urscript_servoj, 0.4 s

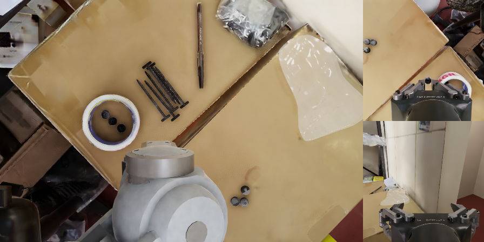R joints -105 57 71 134 42 -33 -22, 420 -342 180, 93 26 -28, 27 -96 1, 102. L joints 132 57 -83 -90 -4 -35 63, 514 147 92, 4 1 -100, -3 100 1, 14. Camera 593 151 720, -3 -7 -100, 2 -100 7
servoj([-1.8333, 1.0003, 1.2395, 2.3314, 0.7348, -0.5809, -0.3921]) # right
rq_move(0) # right
servoj([2.2969, 0.9998, -1.4440, -1.5705, -0.0717, -0.6174, 1.1057]) # left
rq_move(220) # left

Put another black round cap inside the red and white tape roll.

servoj([2.3212, 0.9316, -1.4207, -1.5097, 0.0092, -0.6824, 1.0627]) # left
rq_move(255) # left
